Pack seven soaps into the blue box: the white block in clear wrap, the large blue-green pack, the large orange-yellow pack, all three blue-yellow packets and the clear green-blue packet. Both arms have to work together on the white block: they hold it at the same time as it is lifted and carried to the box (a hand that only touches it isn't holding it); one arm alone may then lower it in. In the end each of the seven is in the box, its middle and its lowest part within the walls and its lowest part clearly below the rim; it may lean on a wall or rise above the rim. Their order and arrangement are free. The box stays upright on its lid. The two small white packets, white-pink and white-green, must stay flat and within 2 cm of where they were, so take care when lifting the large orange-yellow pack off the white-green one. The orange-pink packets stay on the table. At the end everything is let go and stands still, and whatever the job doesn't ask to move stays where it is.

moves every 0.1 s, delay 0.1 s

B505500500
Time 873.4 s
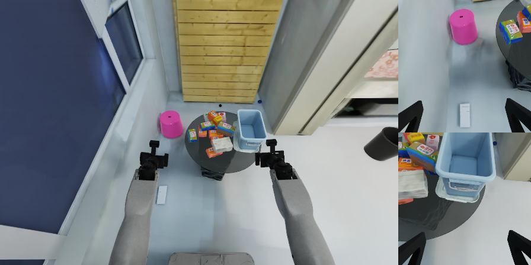C552 R587687361506562579599488502089e579655210 L442688360491563577599515499089e452655209 E500551

R496502499 B510501500
R496502499 B515501500
R497501499 B519501500
B520502500
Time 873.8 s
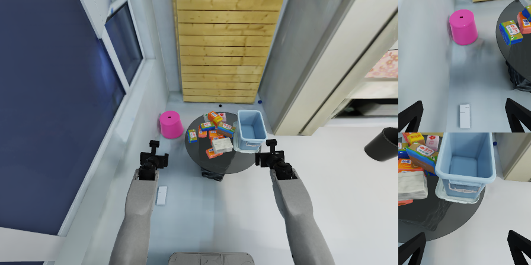C552 R589690359506562579599488502089e581658207 L444691357491563577599515499089e454658207 E500551

B520502500
B520502500
B520502500
B520502500
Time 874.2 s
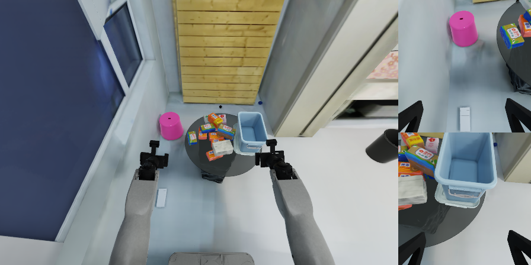C552 R585685363506562579599488501089e577652211 L440685362491563577599515499089e450652212 E500551

B520502500
B520502500
B520502500
B520503500
